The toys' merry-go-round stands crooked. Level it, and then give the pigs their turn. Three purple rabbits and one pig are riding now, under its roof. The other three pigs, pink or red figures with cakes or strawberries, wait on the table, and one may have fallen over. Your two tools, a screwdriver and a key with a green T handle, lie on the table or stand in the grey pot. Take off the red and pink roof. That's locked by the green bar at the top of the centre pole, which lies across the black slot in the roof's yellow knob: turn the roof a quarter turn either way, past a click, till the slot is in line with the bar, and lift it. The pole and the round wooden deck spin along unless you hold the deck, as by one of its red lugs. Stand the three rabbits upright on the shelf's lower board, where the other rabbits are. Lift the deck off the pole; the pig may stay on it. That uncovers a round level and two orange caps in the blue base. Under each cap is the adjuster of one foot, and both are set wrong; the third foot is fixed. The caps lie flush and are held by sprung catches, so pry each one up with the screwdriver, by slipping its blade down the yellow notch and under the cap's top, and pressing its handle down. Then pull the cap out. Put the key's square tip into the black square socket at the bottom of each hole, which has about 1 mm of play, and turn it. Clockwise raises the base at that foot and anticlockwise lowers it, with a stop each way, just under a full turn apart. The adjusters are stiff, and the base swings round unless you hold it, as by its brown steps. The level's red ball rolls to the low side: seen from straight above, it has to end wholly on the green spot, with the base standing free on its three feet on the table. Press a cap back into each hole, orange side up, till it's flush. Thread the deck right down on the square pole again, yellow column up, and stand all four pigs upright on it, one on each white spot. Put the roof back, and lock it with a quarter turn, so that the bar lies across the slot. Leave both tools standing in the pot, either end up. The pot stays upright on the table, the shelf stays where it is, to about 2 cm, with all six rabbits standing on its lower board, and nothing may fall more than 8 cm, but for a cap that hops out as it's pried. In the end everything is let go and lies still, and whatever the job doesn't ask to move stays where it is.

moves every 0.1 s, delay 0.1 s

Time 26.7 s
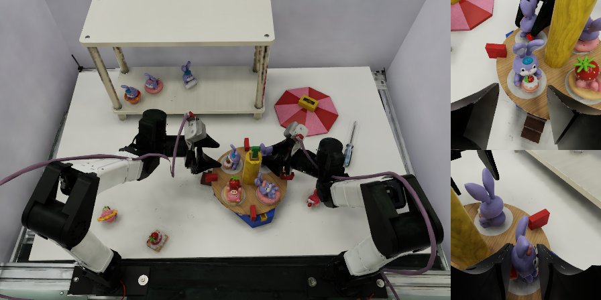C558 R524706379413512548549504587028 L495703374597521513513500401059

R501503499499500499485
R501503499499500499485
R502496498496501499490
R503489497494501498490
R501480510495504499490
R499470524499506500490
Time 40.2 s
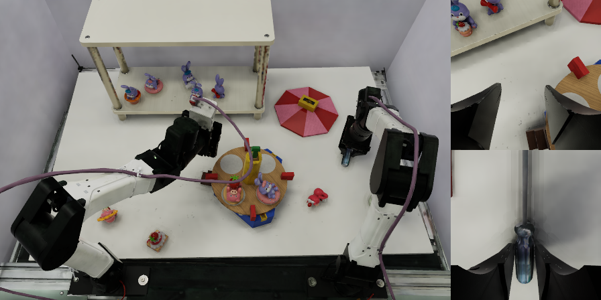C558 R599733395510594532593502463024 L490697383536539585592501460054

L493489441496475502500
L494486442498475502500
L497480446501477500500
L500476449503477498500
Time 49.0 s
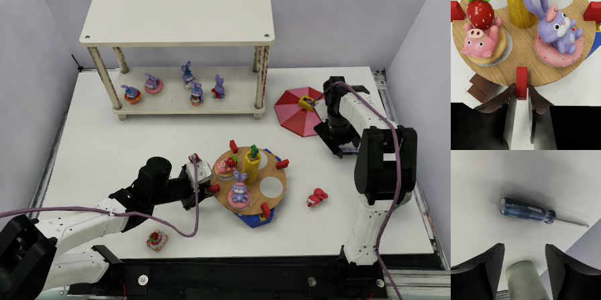C558 R592723391525596513579472554050 L490714352584541536539501408042

R486490510494448502500 L502489483496499502506
R486491509494449502500 L504476479498496500506
R485492507494450502500 L505467478500493498500
R486492507495454502500 L507470488500486497506
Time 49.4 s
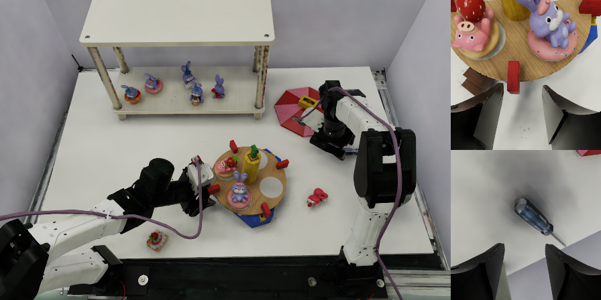C558 R589724391521597512547479586050 L490710347582543537540502408050

R486492506496458503500 L508477497500479497500
R487492506498465503500 L509486501498475498505
R487491506499470504500 L508488503498473498500
R488491505500478505500 L508487505498471497506
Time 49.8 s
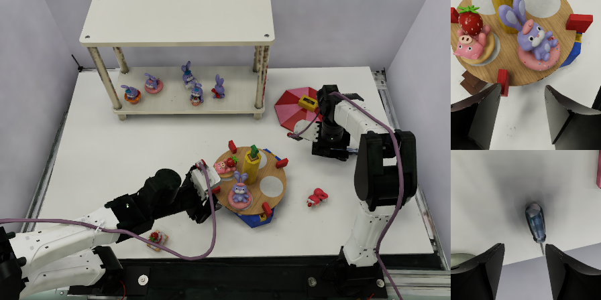C558 R588725390519598510517487598050 L494706343576544548552503415056

R489490505502484505500 L507487506499470497500
R490490504503490506500 L506488504499469497506
R490490504503493506500 L505488503499469496500
R490490505504494506500 L504489502500467496507
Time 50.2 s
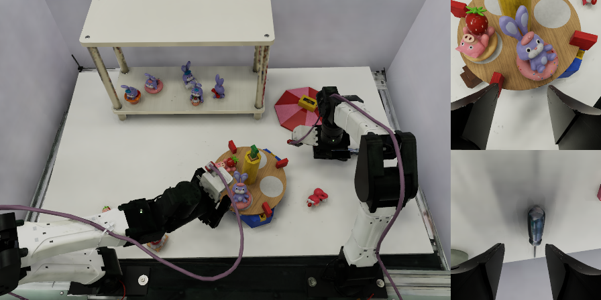C558 R588726390519598510508489599050 L498704342562546564570505428063

R490490505504495506500 L503490501501466496505
R490490505504496506500 L502493500503465496506
R491490504503497505500 L500494499504463496500
R494494503502498504500 L499494500506463496500
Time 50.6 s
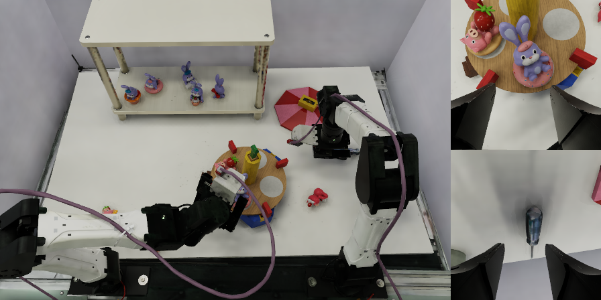C558 R586724391515598513505486599050 L502702339543545578586506449069

R496498502 L500493500507464495500
L500494501508469495500
L499495502509473495500
L500496501508480496500
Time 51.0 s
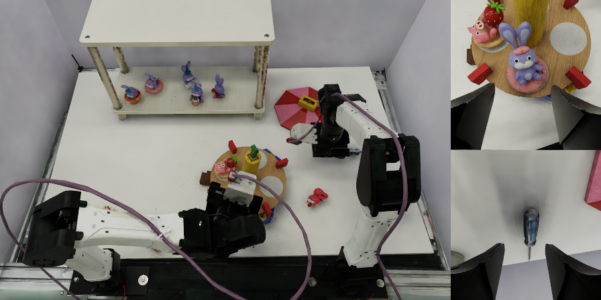C558 R585723391512598513504486599050 L507702339521542588597506475070

R502499501 L503495501507486496500
R501499501 L500494500506491497500
R501499502 L497494500505494498500
R501499502 L496494500505496498500
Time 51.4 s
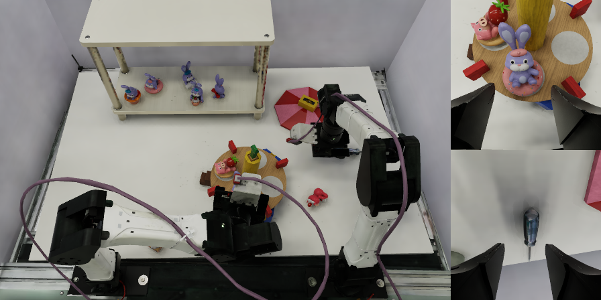C558 R585723391512598513504486599050 L508702339513540591599505484070

R501499502 L497494500505497499500
L498494500505498499500
R502501499 L498495499505498499500
R501501499 L498495499504499499500
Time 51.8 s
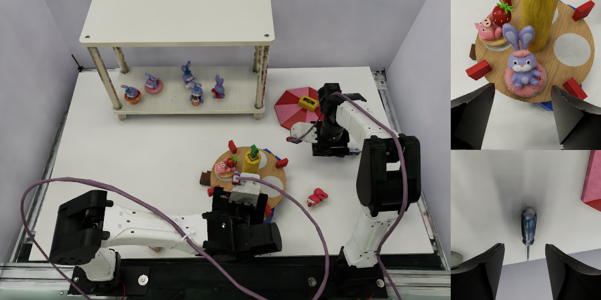C558 R585723391512598514504485599050 L508701339512538592599504486070

R501501499 L498497500503499499500
L498499501
hold
hold
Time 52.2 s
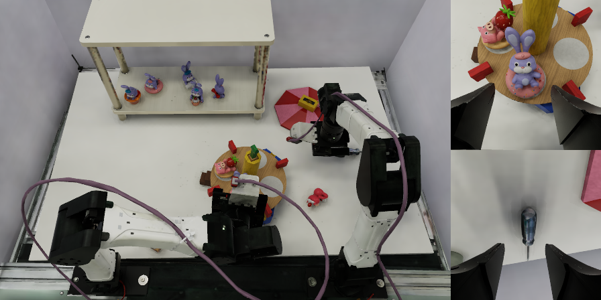C558 R585723391512598514504485599050 L508700339511535593599504487070

L499502500
L499502500
L499502500
L499502500
L499502499
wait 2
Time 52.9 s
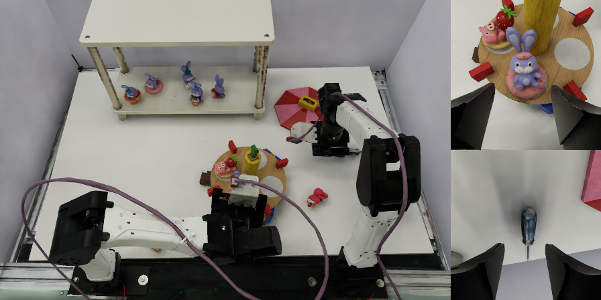C558 R585723391512598514504485599050 L507701339511535593599504487070

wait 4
L508501511500502498500
L515502522500503496500
L514506531500503497500
L511507537499502497500
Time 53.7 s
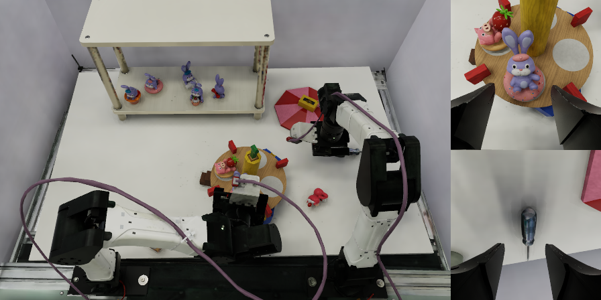C558 R585723391512598514504485599050 L509702341512534593599503486070

L506509531499501499500
L503510523498501501500
L504509512
L505509506498502502500
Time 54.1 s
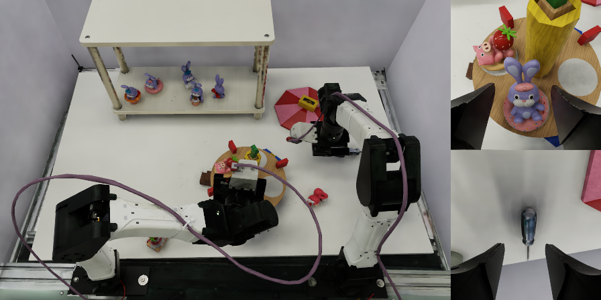C558 R585723391512598514504485599050 L509703351511534594599502488070

L504509503498502502500
L504509502498502502500
L503509502498502502500
L503509502498502502500
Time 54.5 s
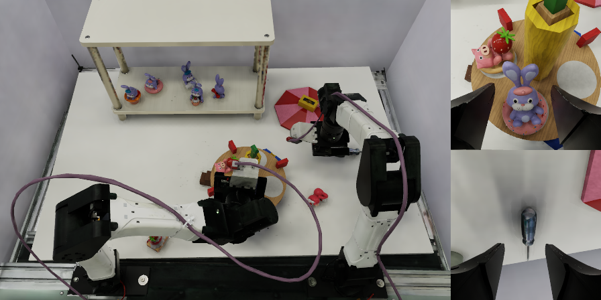C558 R585723391512598514504485599050 L509704351511534593599502487070

L502508502498501502460
L501506501498501501460
L501502500499500500460
L501500500500500500475
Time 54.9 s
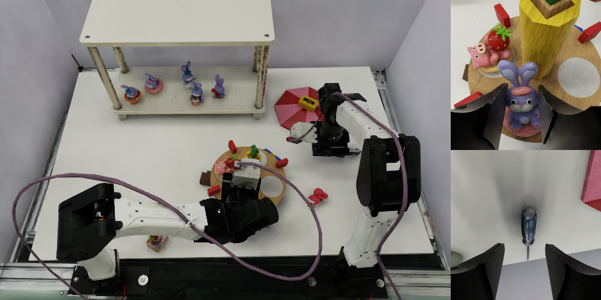C558 R585723391512598514504485599050 L509706352512535593599504486037

L501500500500500500475
L501500500500500499475
L498491499499500502490
L496482498499500504490
L488468499499501504490
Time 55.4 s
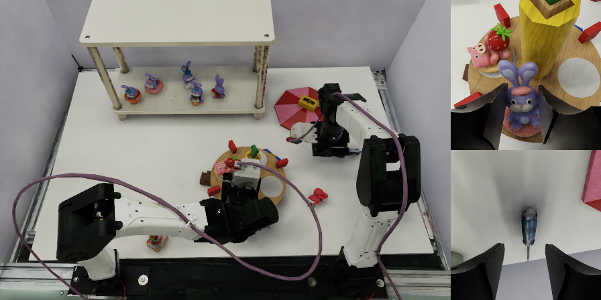C558 R585723391512598514504485599050 L509706352511536593599505486037

L482455499500502502490
L469444512500501498490
L460435524501499495490
L454443544502496494490
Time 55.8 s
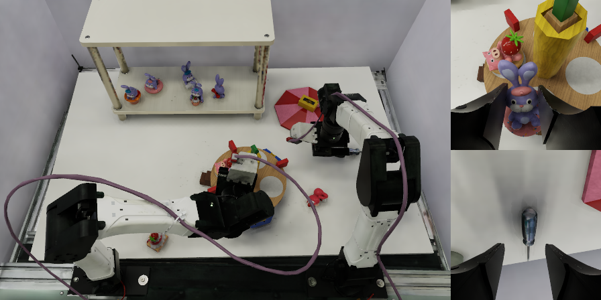C558 R585723391512598514504485599050 L503696354512539592599505485037

L453456556502495496490
L460473565502495498490
L466482570502496498490
L474486573505497496490
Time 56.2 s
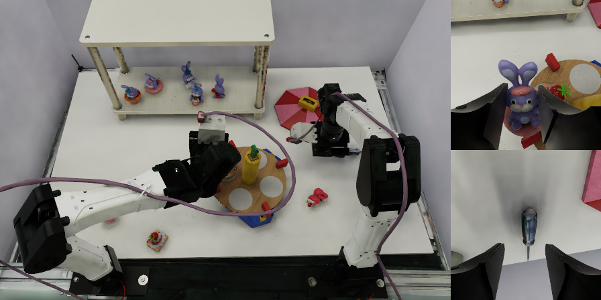C558 R585723391512598514504485599050 L486688375501539592600504497037

L480490576507498494490
L484492578510499493490
L484489579513500491490
L479488577516500492490
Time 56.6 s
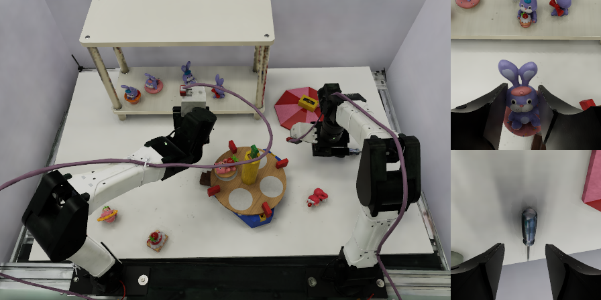C558 R585723391512598514504485599050 L474695397494541591600504505037

L473488575518500492490
L470492572516500495490
L468496569513500497490
L475497565508500498490
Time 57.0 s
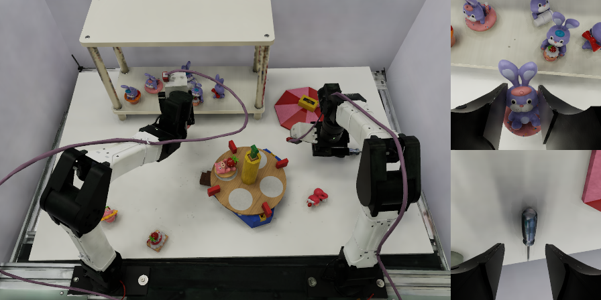C558 R585723391512598514504485599050 L461704417489537592599502510037

L482492563504499498490
L493482557504500497490
L497478552503499496490
L497477545506499495490
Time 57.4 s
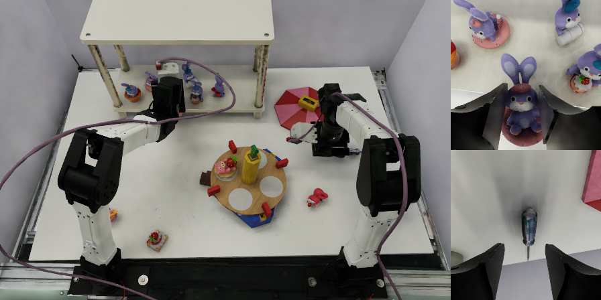C558 R585723391512598514504485599050 L455709432487541590599505512038

L498475539508498495490
L500480523506499496485
L502478518508499496484
L502478516509499496484
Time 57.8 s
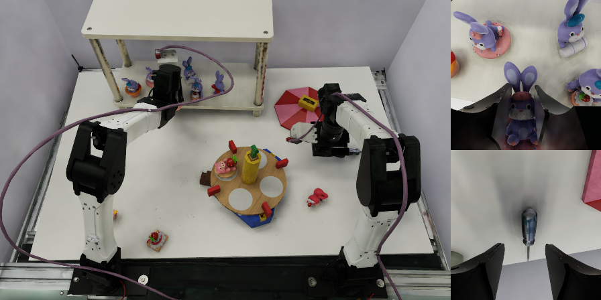C558 R585723391512598514504485599050 L454708438487543589599504513028

L502478516509499495490
L502478516509499495490
L502478516509499495490
L502478516509499495490
L502478516510499495490
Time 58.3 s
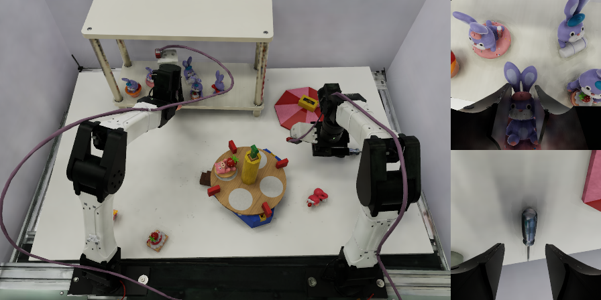C558 R585723391512598514504485599050 L454708438487543589599504512028

L502476511510499495490
L502475505510499495490
L502475501510499495490
L502475496509499495490
L502475496509499496490
L502475497508499496490
L503475499507499496490
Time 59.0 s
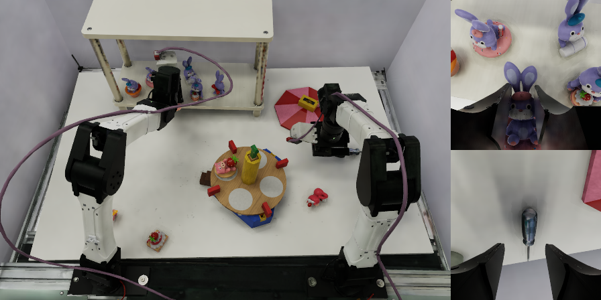C558 R585723391512598514504485599050 L454708437487541590599503513028

L503475500507499497490
L504467506513502498490
L505460513519504500490
L505460516522506502490
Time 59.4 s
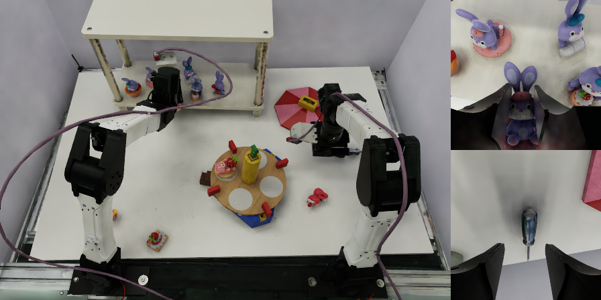C558 R585723391512598514504485599050 L454708437488538591599502512028

L506460519524508504490
L505460522526508504490
L504459524527508503490
L503459527528508503490
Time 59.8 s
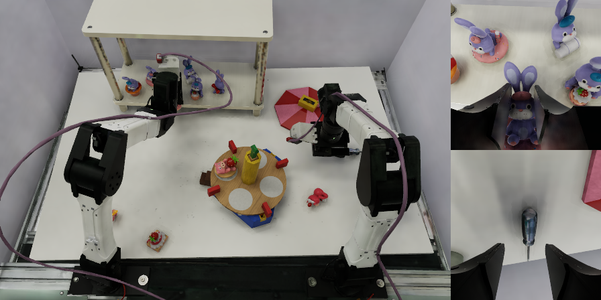C558 R585723391512598514504485599050 L455707438493530595600508505028

L501459529529507502490
L501459529529507502490
L501460526529508502490
L502462524527508503490
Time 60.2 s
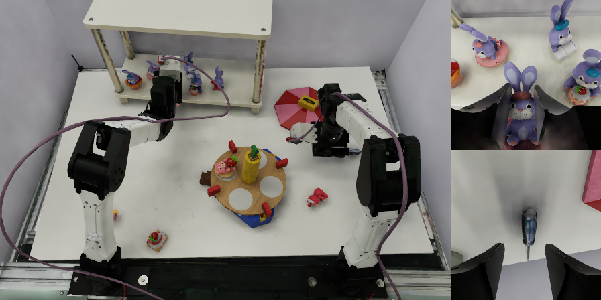C558 R585723391512598514504485599050 L455707443498518598599512500028

L502463523527508503490
L499468523524507502490
L495472521521505501490
L494473517517503500490
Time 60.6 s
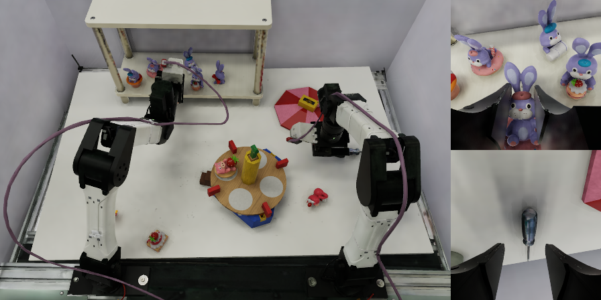C558 R585723391512598514504485599050 L456706447505506600599515495027

L493475513514501500490
L495479510510500500490
L497480509509500500490
L496480509509500500490
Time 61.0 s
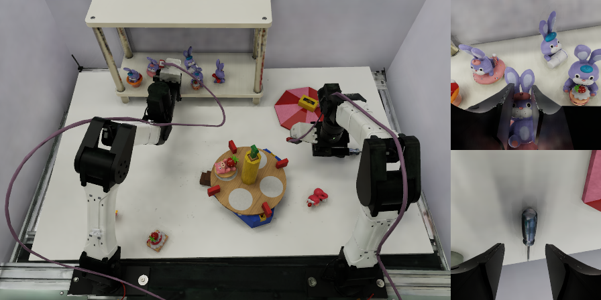C558 R585723391512598514504485599050 L455705448506502600599515494022

L497480509509500500490
L497480508509500500490
L496480508508500500490
L496480508508500500490
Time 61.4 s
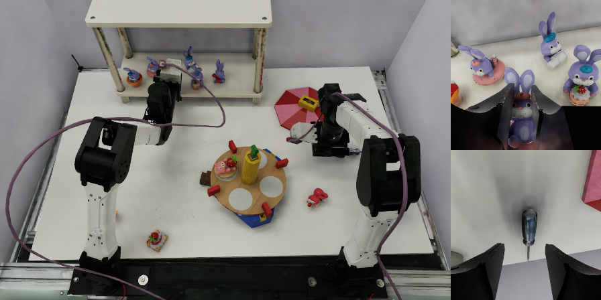C558 R585723391512598514504485599050 L456705449506501600599516494022

L496480508508500499490
L496479502508499499490
L496478497509499499490
L496479492509499499490
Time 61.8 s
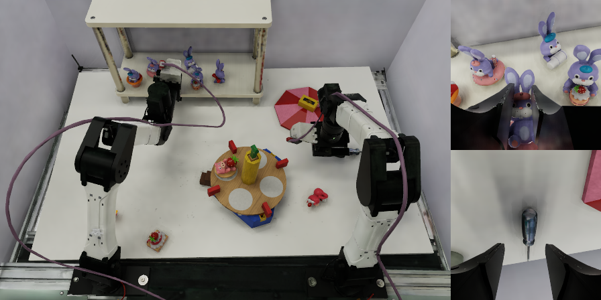C558 R585723391512598514504485599050 L456705449506501600599516494022

L496480486509499499490
L498483482507499499490
L500481480506500499490
L501480481505500499490
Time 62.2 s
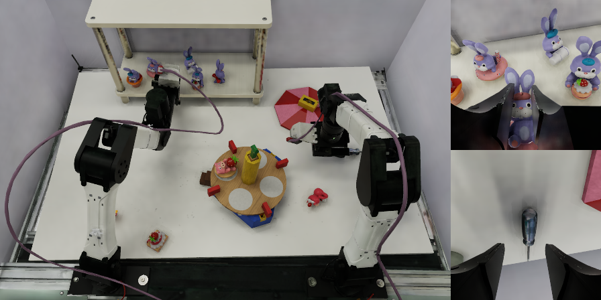C558 R585723391512598514504485599050 L454708445506500600599516494022

L503473482506500499490
L505468488507500499490
L505468492507500499490
L504470495507500498490
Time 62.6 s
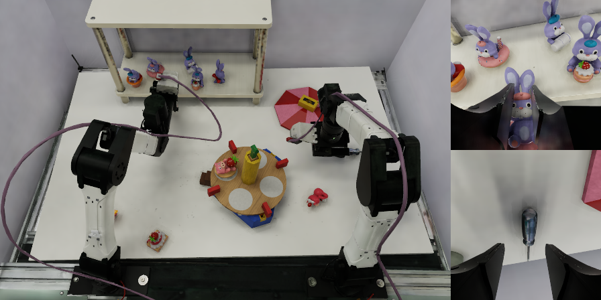C558 R585723391512598514504485599050 L453708442505500600598517495022

L504473495506500499490
L504474495506500499490
L504474495506500499490
L504475496506500498490
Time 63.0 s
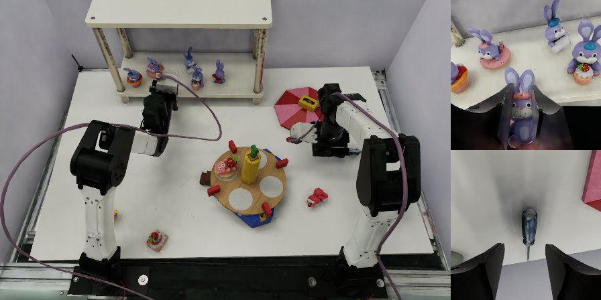C558 R585723391512598514504485599050 L453706441505499600598517495022

L504482498505500499490
L502493499
L500504500
L499508500
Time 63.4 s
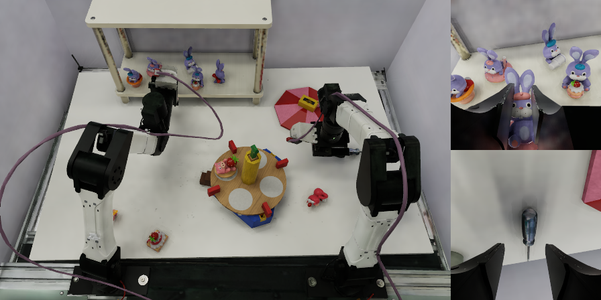C558 R585723391512598514504485599050 L454699441505492600599515496022

L499508500
L500508501
L500507501
L500506501
L500506501
L500506501
L500506501
L500506501
L500506501
L500506501
L500506501
L501505501
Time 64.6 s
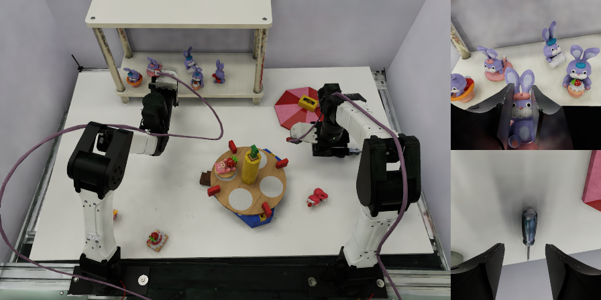C558 R585723391512598514504485599050 L454700441505493600599516496022

L501502500
hold
hold
hold
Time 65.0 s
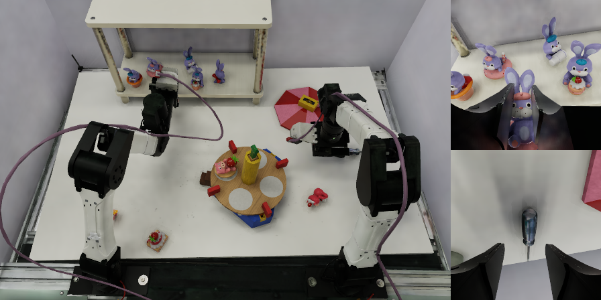C558 R585723391512598514504485599050 L454701441505494600599516496022

L500496500501501500490
L500492500503502500490
L500489500504502501490
L501486500505502501490
L502484499506503501490
L502481501508503500490
L502478502509504500490
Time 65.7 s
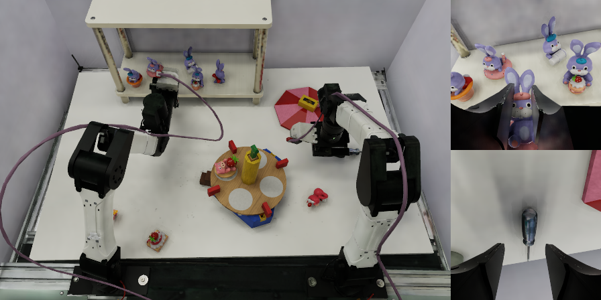C558 R585723391512598514504485599050 L454701441506493600598518495022

L501477503510504500490
L500477504510504501490
L499479504509503500490
L498482507508502500490
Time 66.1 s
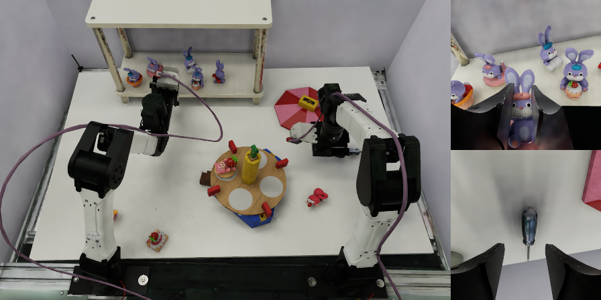C558 R585723391512598514504485599050 L455698441509489599598519493022

L499485509507502500490
L499486512507502500490
L499485513507502500490
L498483513507501499490
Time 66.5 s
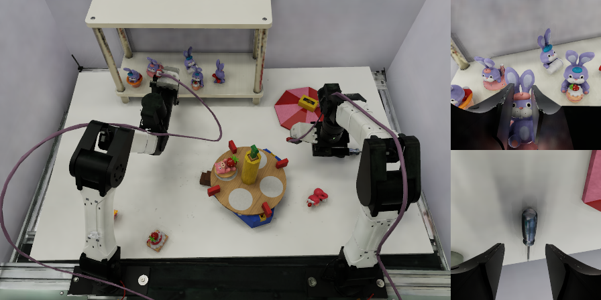C558 R585723391512598514504485599050 L455698443510488599598520492022

L499482513507501499490
L499482513507501499490
L499484513507502499490
L498486513506502500490
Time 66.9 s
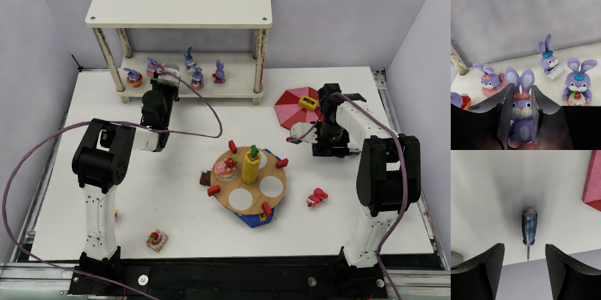C558 R585723391512598514504485599050 L456697446511486598598519492022

L498487513506502500490
L498485513506501500490
L499485513506501500490
L499486513506501500490
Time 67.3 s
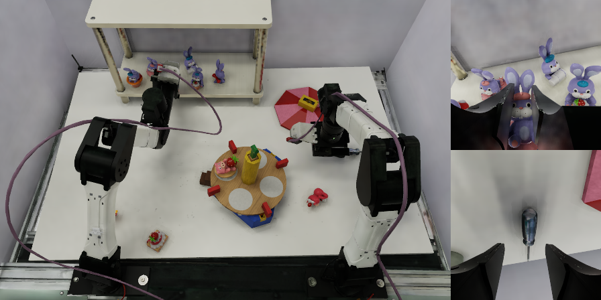C558 R585723391512598514504485599050 L455697449511484598598520492022

L498487513506502500490
L498489513505502500490
L497489513505502500490
L498488513505501500490
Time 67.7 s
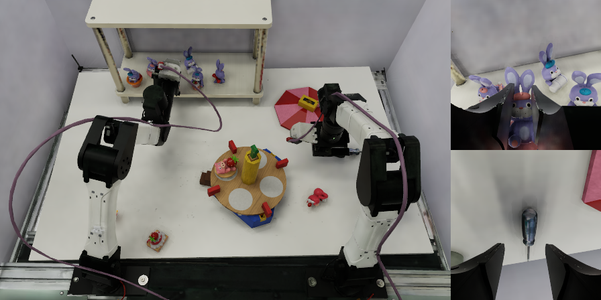C558 R585723391512598514504485599050 L456697452512482598598520492022

L499488512505501500490
L499489512505501500490
L498490512505502500490
L498490513505502500490
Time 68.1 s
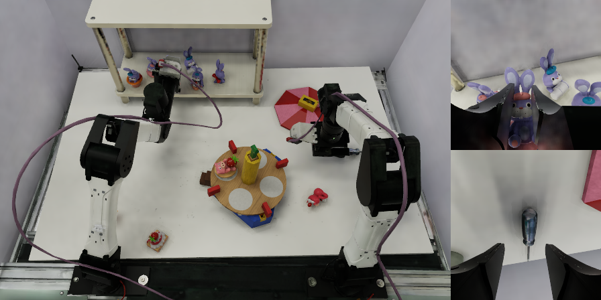C558 R585723391512598514504485599050 L456696455512480597598520492022

L497490513504502500490
L497489513504501500490
L498489512504501500490
L499491512504501501490
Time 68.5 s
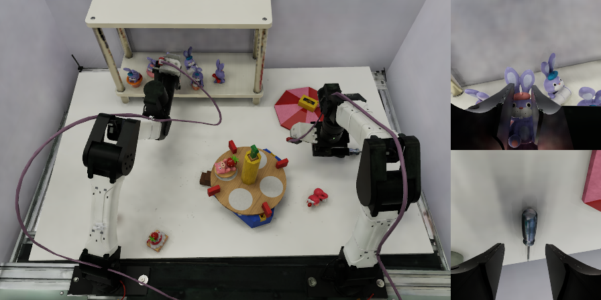C558 R585723391512598514504485599050 L456695458513478597598520492022

L499493512503502501490
L498494513503502501490
L497494513503502501490
L496493511503501500490
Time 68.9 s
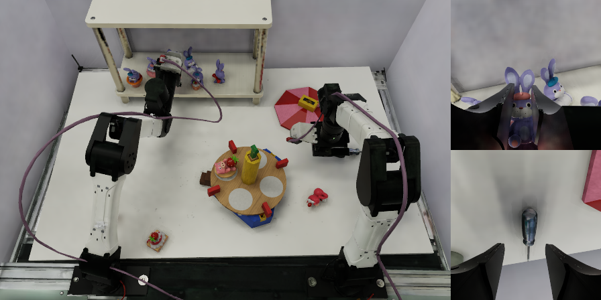C558 R585723391512598514504485599050 L457695461514476596597521491022

L497494507
L498494505
L498493504
L498492503
